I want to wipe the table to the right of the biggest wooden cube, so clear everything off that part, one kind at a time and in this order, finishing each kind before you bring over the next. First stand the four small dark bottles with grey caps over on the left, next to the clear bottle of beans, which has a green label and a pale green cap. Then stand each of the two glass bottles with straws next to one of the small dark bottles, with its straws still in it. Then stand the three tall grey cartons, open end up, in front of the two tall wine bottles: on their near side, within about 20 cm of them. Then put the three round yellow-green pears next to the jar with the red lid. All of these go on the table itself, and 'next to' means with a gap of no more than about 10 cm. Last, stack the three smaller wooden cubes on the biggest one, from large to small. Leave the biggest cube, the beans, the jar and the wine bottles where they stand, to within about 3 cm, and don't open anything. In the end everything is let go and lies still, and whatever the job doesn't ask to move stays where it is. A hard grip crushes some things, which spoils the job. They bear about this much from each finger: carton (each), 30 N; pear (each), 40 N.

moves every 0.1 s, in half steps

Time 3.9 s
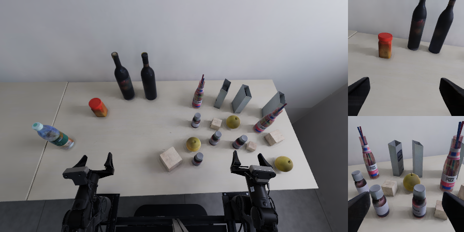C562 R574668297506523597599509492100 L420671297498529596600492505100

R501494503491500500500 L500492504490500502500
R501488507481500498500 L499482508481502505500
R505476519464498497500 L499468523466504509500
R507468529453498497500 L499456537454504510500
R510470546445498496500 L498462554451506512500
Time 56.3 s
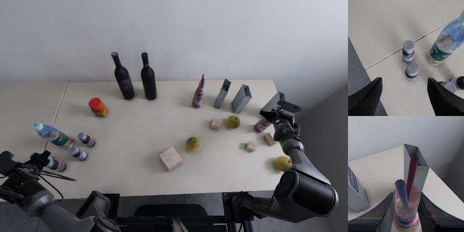C562 R622669348537553577590502456029 L366660285446577534556503583064

R489468495
R460442487498492499490
R436416483500486500490
R404398480505478498490
R384392480508472497490
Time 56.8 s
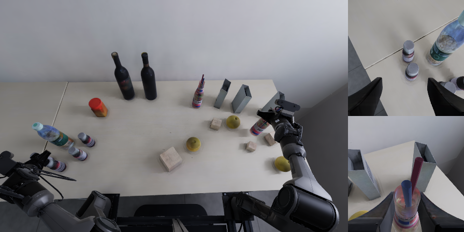C562 R612661344530557576592502462029 L366660285446577534556502583064

R372400479510466498490
R364414476508464497490
R360426476508460497490
R356436479507456499490
R357446483505454498490
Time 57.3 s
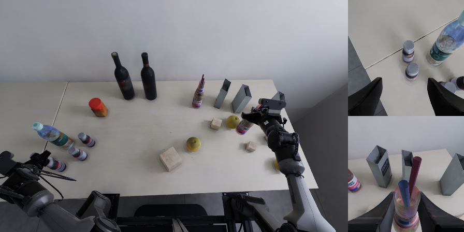C562 R584649339509556582599502488029 L366660285446577534556502583064

R352454488504452500490
R349456491506452501490
R347454495511450500490
R349454495511450500490
R350456494510452502490
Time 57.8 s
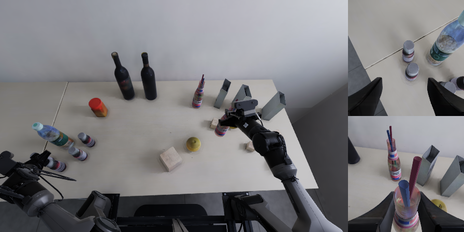C562 R553647337480557580597501523029 L366660285446577534556502583064

R348462493510452502490
R348472493507454503490
R347476490507454503490
R347474490509456504490
R348472488510458507490
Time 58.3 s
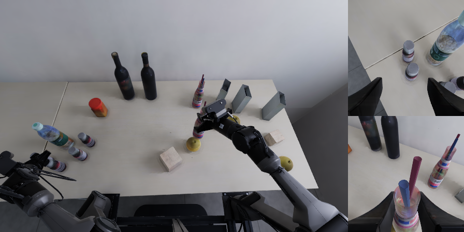C562 R522648333456558568585502553029 L366660285446577534556502583064

R349472486510458507490
R349474482510460507490
R348474477510462507490
R350476474509464508490
R351478472509466508490
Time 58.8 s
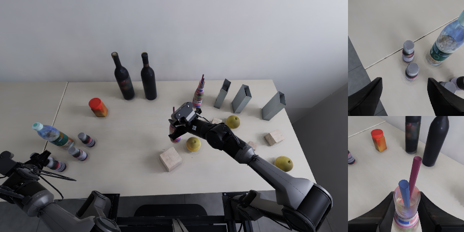C562 R493650328439558553567502574029 L366660285446577534556502583064

R352480470509468508490
R350482469509468510490
R351482468509470510490
R351482466509470510490
R352482464509470510490
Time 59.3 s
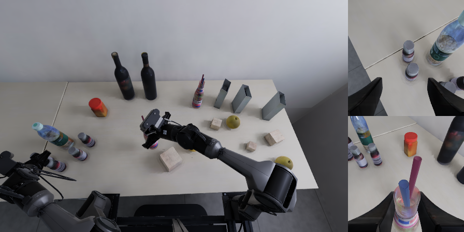C562 R463655321428558538548502587029 L366660285446577534556502583064

R355482463509470510490
R355482463506470511490
R356484459504470511490
R358488455505468509490
R360492452503466508490
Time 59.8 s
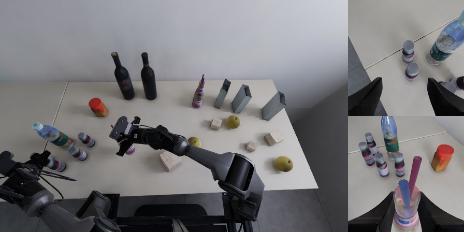C562 R434660314420556523529502596029 L366660285446577534556502583064

R365498450504466506490
R373502451503468508490
R398506458503474508490
R422508464503480508490
R451502472503486508490
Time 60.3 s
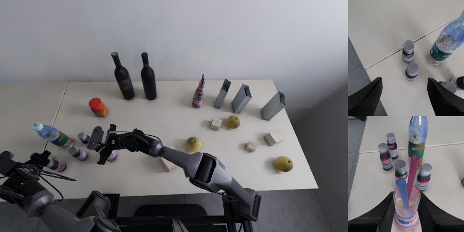C562 R413669306417555509511501599029 L366660285446577534556502583064

R469500482502490505490
R482504486500494504490
R489510486
R493508486
R495508487
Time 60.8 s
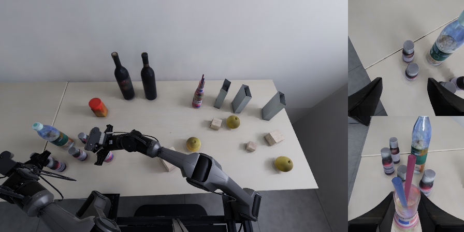C562 R410669306415552508509501600029 L366660285446577534556502583064

R497508488
R497508488
R498508488
R498508488
R500508491
R500508491
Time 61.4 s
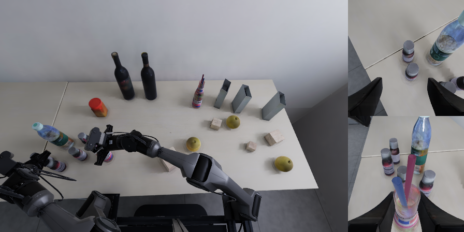C562 R410669306415551508509500600029 L366660285446577534556502583064

R499508493
R501506494
R501506494
R500506496
R500506496
R500506496
R500504496
R502504496
R502504496
R502506496
R501504498
R501504498
R501504498
R501504498
R501504498
hold
R501502498499500497531
R501502498499500497531
R500500500500500500525
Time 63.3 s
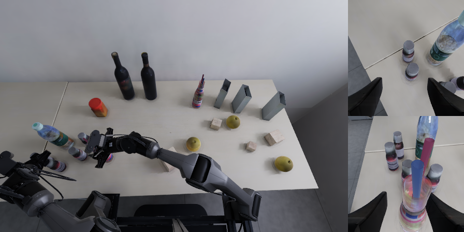C562 R410673303417555504507504600055 L366660285446577534556502583064

R497480512507502505506
R496466518509502510500
R496464518507502509500
R497466516508502508500
R514458513504504506500
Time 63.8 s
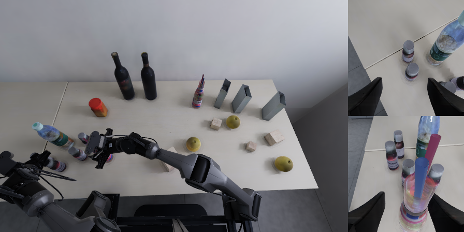C562 R410672303416555505507502600058 L366660285446577534556502583064

R534452508502504505500
R572450516502510501500
R601454524499514497500
R629468545498526495500
R646478561497534492500
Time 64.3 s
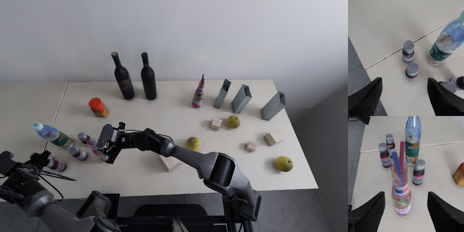C562 R427662308417555513517501599058 L366660285446577534556502583064

R653486575498542495500
R654490582497544497500
R652490586498546499500
R651490588500546500500
R651490588502546501500
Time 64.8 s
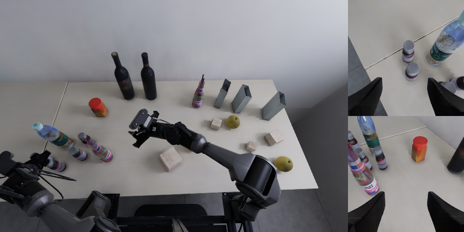C562 R458658325426556538546502589058 L366660285446577534556502583064

R651492588501546503500
R652494586501546503500
R653496584501546503500
R655496581503546503500
R655496581503546503500
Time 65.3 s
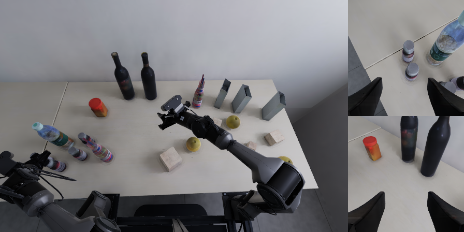C562 R489655344441553561573502569058 L366660285446577534556502583064

R655496579505546504500
R655496579505544504500
R655496579507544503500
R654494578507544503500
R642498575507540503500
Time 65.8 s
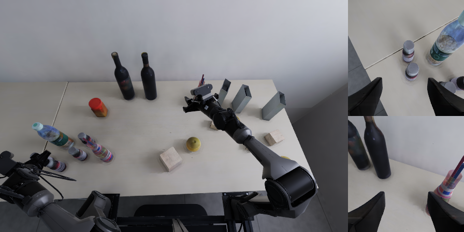C562 R521653362462548579591502542058 L366660285446577534556502583064

R632502573507538503500
R593518567504526500500
R560532563503518499500
R525530542500508500500
R510520522
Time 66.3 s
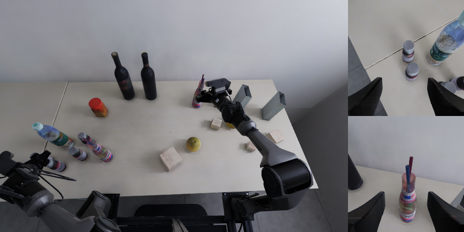C562 R537655373475545585596501528058 L366660285446577534556502583064

R502510510
R502506505
R500508504
R502508505
R500508504
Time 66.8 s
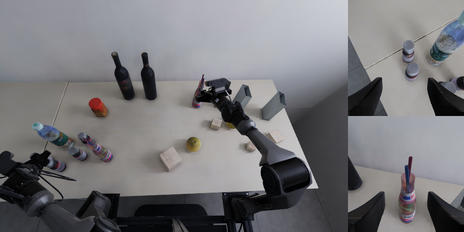C562 R537656374475545585596501527058 L366660285446577534556502583064

R501506503
hold
hold
hold
R498512514
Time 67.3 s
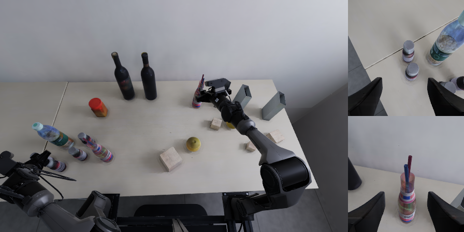C562 R537656374475546585596501527058 L366660285446577534556502583064

R496524529
R493540547
R490548559500500500500
R487546560
R487542555
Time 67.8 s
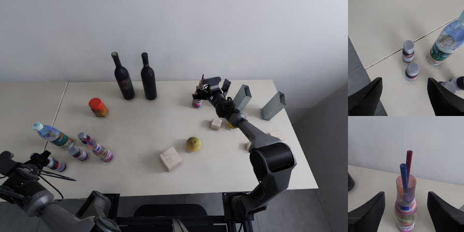C562 R535665384476546585596501527058 L366660285446577534556502583064

R490528544
R492520534
R495508517
R497502507
hold
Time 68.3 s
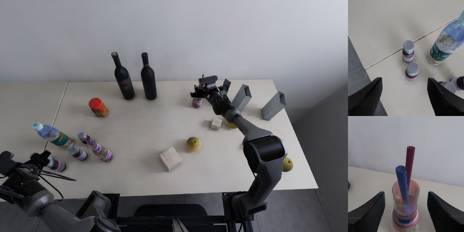C562 R534669389476546585596501527058 L366660285446577534556502583064

R499496502
hold
hold
hold
hold
hold
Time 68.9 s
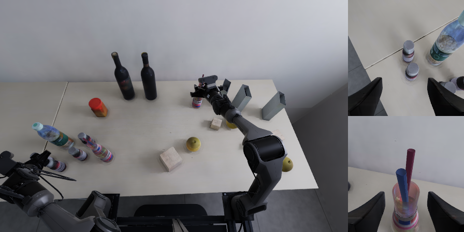C562 R534669390476546585596501527058 L366660285446577534556502583064

R500500500500500500460
R500500500502500501460
R500500500502500501460
R500500500500500500471
R501500498500500500471
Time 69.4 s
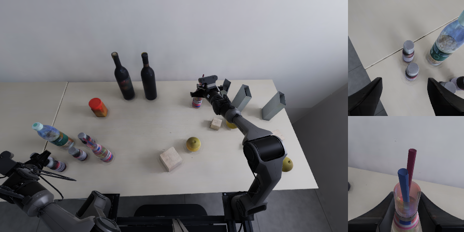C562 R534669390475546586596501527029 L366660285446577534556502583064

R501500498500500500471
R495482496
R492464494
R468450484500494500490
R444434473502488501490
R405432458504478502490
R376434448507472503490
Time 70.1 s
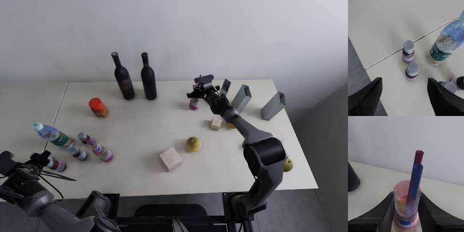C562 R526666385471550582594501533029 L366660285446577534556502583064

R363442440509468504490
R360450437507466503490
R360456435507466503490
R360458435505466504490
R360456437507466505490
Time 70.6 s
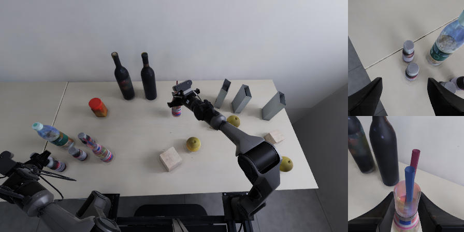C562 R498663372453549574585501553029 L366660285446577534556502583064

R359454438508466506490
R360462437507466505490
R360470435505466504490
R362476431503466503490
R363476429503466503490
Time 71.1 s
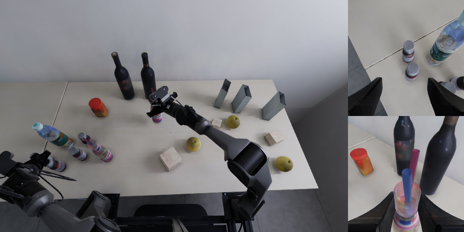C562 R470661359437548561570501571029 L366660285446577534556502583064

R364476427503466503490
R364476426505466504490
R363476423505464504490
R364476421505464504490
R368476418503460503490
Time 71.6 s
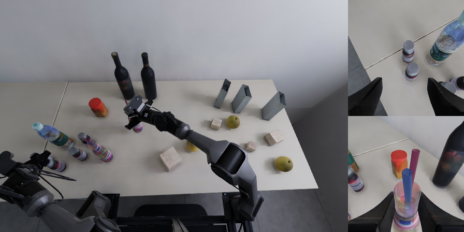C562 R443662345424548545552501586029 L366660285446577534556502583064

R368476416502458505490
R373482416502456505490
R377486416502456505490
R405498428503464503490
R429510443503472503490
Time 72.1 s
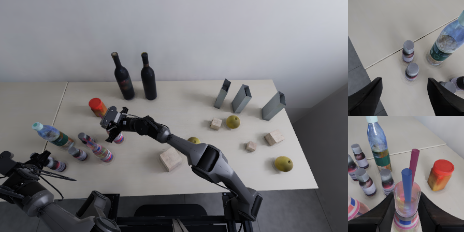C562 R420667330415548523527501596029 L366660285446577534556502583064

R458510462502482505490
R474506475502488505490
R485500485502492505490
R488506488500496504490
R490504489
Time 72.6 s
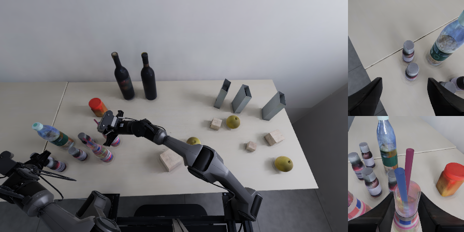C562 R416669327413545519522500598029 L366660285446577534556502583064

R492504488
R495504487
R495504487
R495504487
R495504487
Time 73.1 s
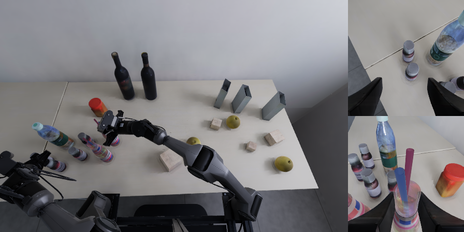C562 R416669328413545520522500598029 L366660285446577534556502583064

R498504490
R498504490
R499504493
R499504493
R500504496
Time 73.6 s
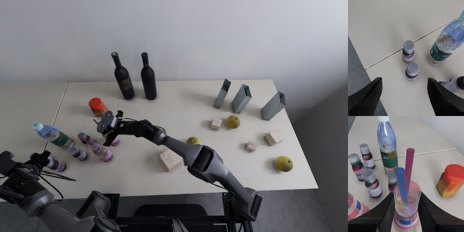C562 R415669327412544519521500598029 L366660285446577534556502583064

R500504496
R500504496
R500504496
R500504496
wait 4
R500502500498498499530
R500502500498498499530
R500502500500500500525
R500496504502500501506
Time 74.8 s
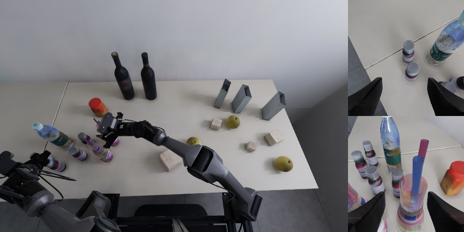C562 R415671325413546517520502598058 L366660285446577534556502583064

R500490509
R500486511
R499488506
R515478505
R533472504503502499500
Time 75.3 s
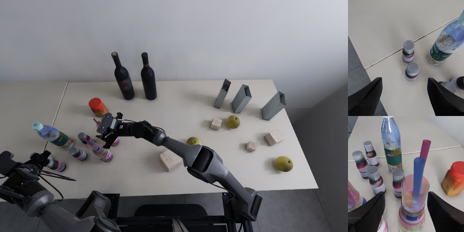C562 R416670325413546516519502598058 L366660285446577534556502583064

R570460509502510496500
R601450518501516494500
R631454540498528488500
R651464555497536486500
R662478569496544485500
